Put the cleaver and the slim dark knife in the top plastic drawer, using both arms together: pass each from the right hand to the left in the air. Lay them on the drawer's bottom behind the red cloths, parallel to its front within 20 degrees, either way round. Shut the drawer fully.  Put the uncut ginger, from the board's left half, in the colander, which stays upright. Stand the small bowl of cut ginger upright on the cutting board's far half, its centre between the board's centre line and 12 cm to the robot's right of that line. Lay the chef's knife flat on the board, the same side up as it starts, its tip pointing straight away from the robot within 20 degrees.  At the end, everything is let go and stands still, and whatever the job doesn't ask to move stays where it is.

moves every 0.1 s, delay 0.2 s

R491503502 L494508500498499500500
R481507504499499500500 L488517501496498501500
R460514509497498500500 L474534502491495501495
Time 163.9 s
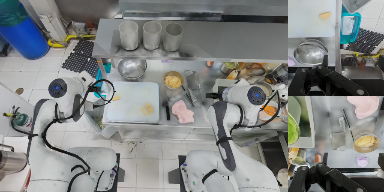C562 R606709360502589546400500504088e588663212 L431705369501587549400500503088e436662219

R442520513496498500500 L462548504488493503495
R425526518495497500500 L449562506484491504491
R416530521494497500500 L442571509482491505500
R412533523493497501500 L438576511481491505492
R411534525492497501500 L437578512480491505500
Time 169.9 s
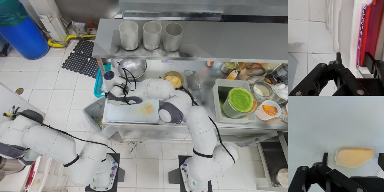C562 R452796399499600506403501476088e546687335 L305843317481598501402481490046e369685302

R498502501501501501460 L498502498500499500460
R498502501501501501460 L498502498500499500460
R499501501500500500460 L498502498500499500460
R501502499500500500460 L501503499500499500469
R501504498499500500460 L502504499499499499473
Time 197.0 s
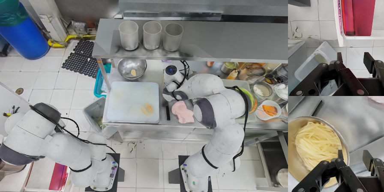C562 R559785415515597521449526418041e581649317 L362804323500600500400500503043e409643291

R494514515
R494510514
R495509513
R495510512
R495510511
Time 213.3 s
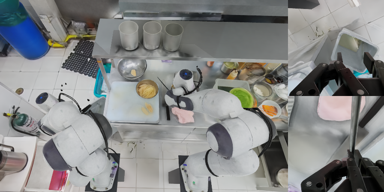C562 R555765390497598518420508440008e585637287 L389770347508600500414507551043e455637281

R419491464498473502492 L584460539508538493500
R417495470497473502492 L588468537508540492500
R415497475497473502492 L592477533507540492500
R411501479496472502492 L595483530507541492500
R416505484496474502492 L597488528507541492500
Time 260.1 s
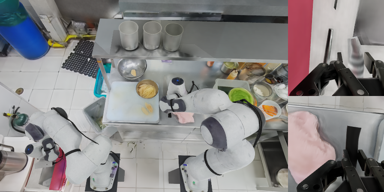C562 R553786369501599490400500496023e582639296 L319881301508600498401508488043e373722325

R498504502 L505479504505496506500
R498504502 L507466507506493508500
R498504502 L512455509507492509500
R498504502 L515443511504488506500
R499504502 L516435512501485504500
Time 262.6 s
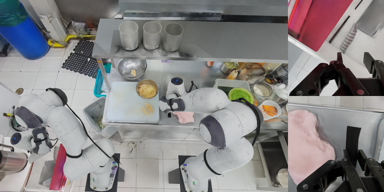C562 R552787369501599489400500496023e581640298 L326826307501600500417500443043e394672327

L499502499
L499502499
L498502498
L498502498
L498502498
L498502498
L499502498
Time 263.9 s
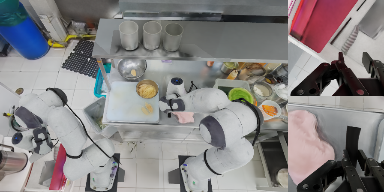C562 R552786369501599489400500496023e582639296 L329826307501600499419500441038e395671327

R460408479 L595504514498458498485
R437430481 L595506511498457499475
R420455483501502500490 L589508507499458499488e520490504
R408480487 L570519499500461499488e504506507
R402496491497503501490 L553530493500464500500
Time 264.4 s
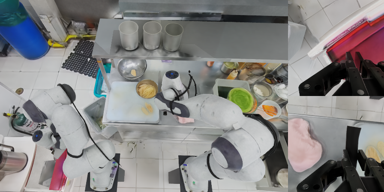C562 R538761364501600491400500496023e586636280 L359832310506600496453499412007e402670333

R399503495496503501490 L531537490501469500500
R396506499495503501490 L516543486500475501500
R394506501495504501490 L495539491501484502500
R394505502495503501490 L479533498501490503500
R396504502495503500490 L468525503502494504500
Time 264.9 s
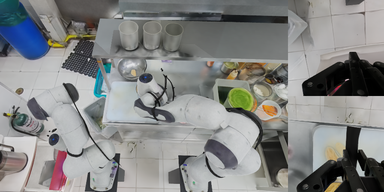C562 R504758359500600494400500498023e577638286 L379841307508600498490498401000e403674337

R397503503496502499490 L463518506503495504500
R406509505497502498490 L455513506503496506500
R413515506497502498490 L448510505503497507500
R437529509497502498490 L436508504502498508500
R457540512497502498490 L425507504502499509500
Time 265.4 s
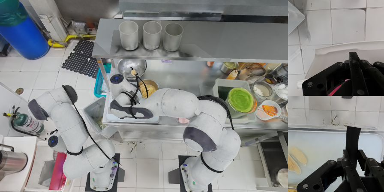C562 R467759356498600492400498501023e561646301 L371847306504600498495498400000e398682339

R478548514498501498490 L418507504502499510500
R490550516 L416507504502498511500
R495550516 L416507504501497511500
R497548514 L417507504500498511500
R497541513 L418506504500498511500
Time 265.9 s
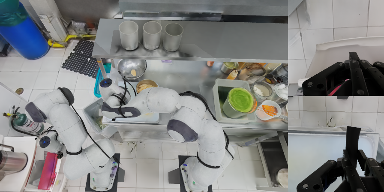C562 R454775358499599489400499502023e549658311 L349847307495600500495500400000e393686337

R496535511 L418506504500498511500
R495525510 L419506504500498511500
R495517509 L419506504500498510500e487535502
R495511508 L429506504500498509500
R496507507 L439505503500498508500
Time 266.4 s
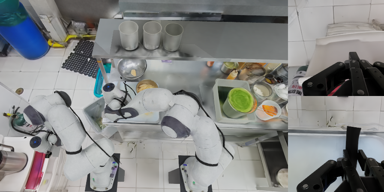C562 R455790360499599489400499502023e545664316 L324848308483599501495500400000e388692335

R497505507 L451505503500499506500
R497504506 L459505503500499504500
R497504506 L465505502501499504500
R497504506 L467505502501498503500
R497504506500500499520 L471504502501499503500
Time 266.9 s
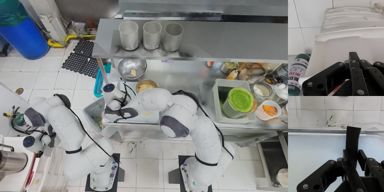C562 R454792361499599489400499502023e544666317 L307848309476597500495499400000e384699335

R497504506500500499520 L474504502
R497493507500500499520 L479504502
R498482507500500499510 L482504502
R504463504 L485504502
R511448501 L487504502
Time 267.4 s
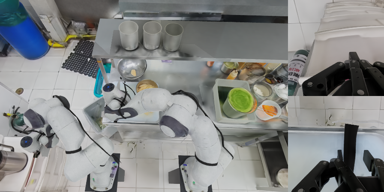C562 R453791362498599490400499503042e544665316 L301848309474597500495499400000e383701334

R526429495 L488504502
R539415489 L488504502
R557411483 L489503502
R572415477 L492503502
R589434475498499500500 L502497502
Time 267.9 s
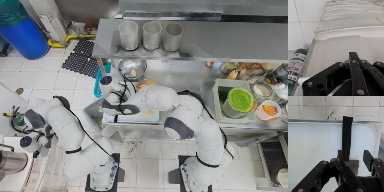C562 R455772366500600492400500503042e550659312 L300849309474597500496499400000e383702334

R601452476499499500500 L512491501
R609472477500500501507 L524483502500500502514
R613485478500500501507 L536475502500500502505
R613492481501501502510 L546458503500500504530
R611494483502501503500 L553443505500500505519
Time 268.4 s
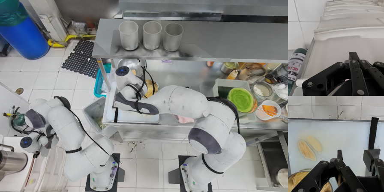C562 R484750364502600494400502503046e569642295 L300850309473596501497500400006e384702335

R608494483502501503507 L554430507500501506540
R605493482503500503500 L555423509501501505540
R596492482503500504506 L550434507502501504539
R588493483503500504500 L546447504502500502527
R569494484503500504500 L538467500502500500515
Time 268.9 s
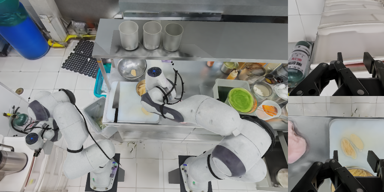C562 R523748364503600497400503504057e586636276 L308832310464593499497498400049e394690339

R552496486503500503500 L531481497
R531498488502499502500 L525490496
R517500490 L522494497
R510501492 L521495498
R508501493 L520495499
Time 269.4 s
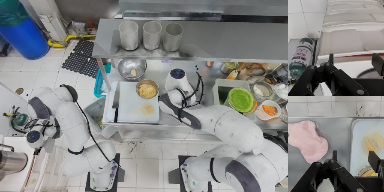C562 R544746361500600499400500505059e594637262 L314823311462593500498499400070e400679338

R508501494 L518494500
R507500494 L514494503
R506498495 L509495504
R503498496 L504497503
R500498498
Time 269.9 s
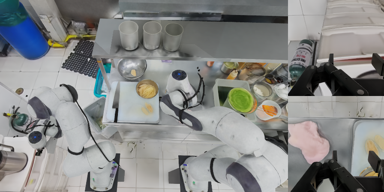C562 R546747360500600499400500504059e595637261 L318822310463593500498499400070e401677337

R498499499 L498502499
R497500500 L497503498
R497501501 L497503498
R497501501 L497503498
R498501501 L497503498
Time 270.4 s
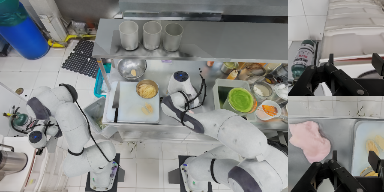C562 R547746359500600501400500503059e596637258 L320821311463593501497500400070e402674336

R498501501 L497503498
R498501501 L497503498
R497501501 L497503499
R497501501 L497503499
R498501501 L497503500
R498501501 L497502500
R499501502 L498502500
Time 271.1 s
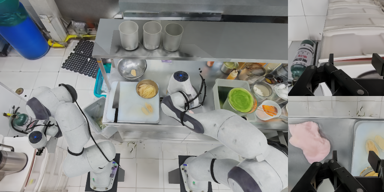C562 R547746359500600500400500504059e596637258 L319821311463593501497500400070e402675336

R499501502
R499501502
R499501502
R499501502
R499500502
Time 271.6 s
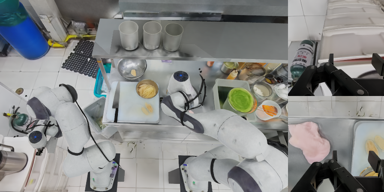C562 R546746359500600500400500504059e596637258 L319822311463593501497499400070e401676337

hold
hold
hold
hold
hold
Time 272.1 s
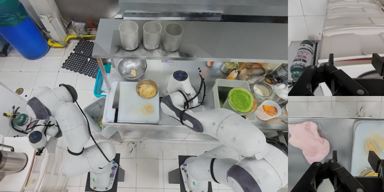C562 R546746360500600500400500504059e595637259 L319822311463593501497499400070e401676337

hold
hold
hold
hold
hold
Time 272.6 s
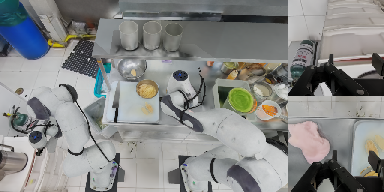C562 R546746360500600500400500504059e595637259 L319822311463593501497499400070e401676337

hold
hold
hold
hold
hold
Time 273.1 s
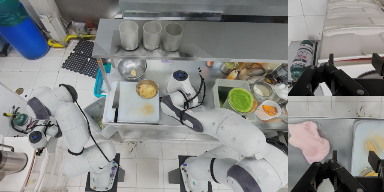C562 R546746360500600500400500504059e595637259 L319822311463593501497499400070e401676337

done
